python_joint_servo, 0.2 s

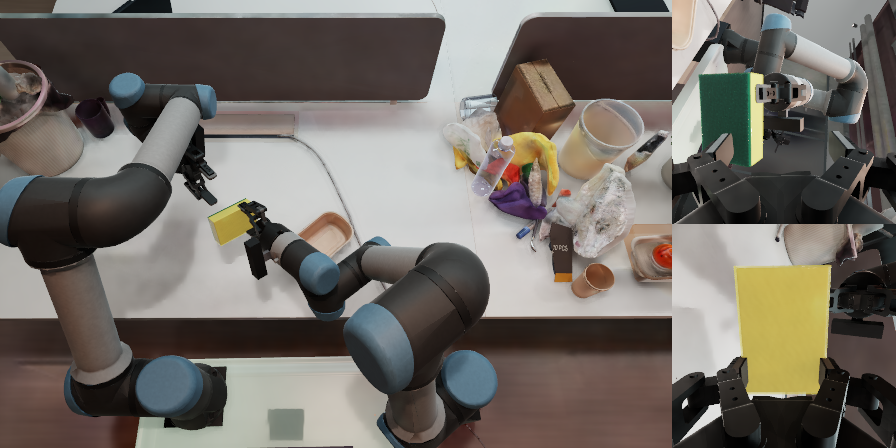R joints -143 -73 133 -216 -84 -77, 375 171 198, 67 63 -41, 47 8 88, 56. L joints -183 -57 80 -23 -137 75, 421 242 260, -72 -69 0, 18 -19 97, 85. Camera -135 -28 1206, 44 -1 -90, -3 -100 0
right.servo_j([-2.499, -1.270, 2.319, -3.769, -1.466, -1.350])
right.gripper.move(0.056)
left.servo_j([-3.193, -0.996, 1.394, -0.399, -2.385, 1.309])
left.gripper.move(0.085)

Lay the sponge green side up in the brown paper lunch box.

right.servo_j([-2.524, -1.137, 2.282, -4.156, -1.434, -1.327])
right.gripper.move(0.040)
